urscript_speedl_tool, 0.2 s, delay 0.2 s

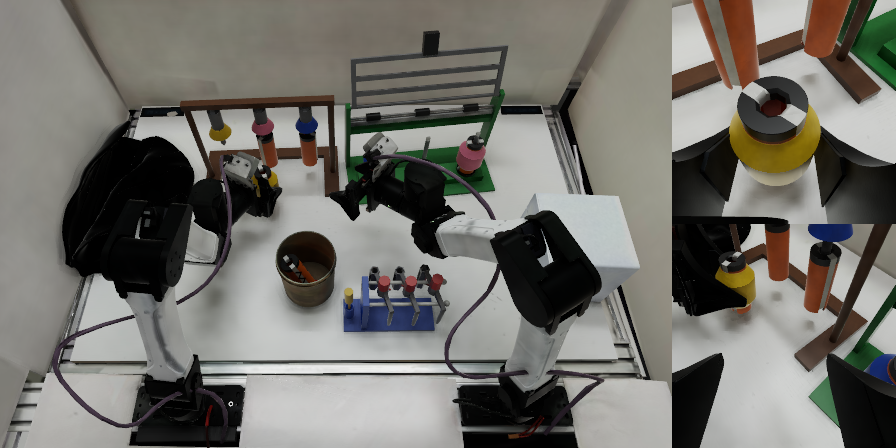R 10 792 590, -79 11 61, 61 0 79, 84. L -174 879 647, 49 16 86, 87 -4 -49, 60. Camera 954, -1 85 52, 100 2 0

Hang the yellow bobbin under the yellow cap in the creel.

speedl(in_tool([0.000, 0.000, 0.000, 0.00, 0.00, 0.00]), a=5) # right
rq_move(0) # right
speedl(in_tool([-0.010, -0.076, -0.032, 0.64, -0.02, -0.04]), a=5) # left
rq_move(199) # left
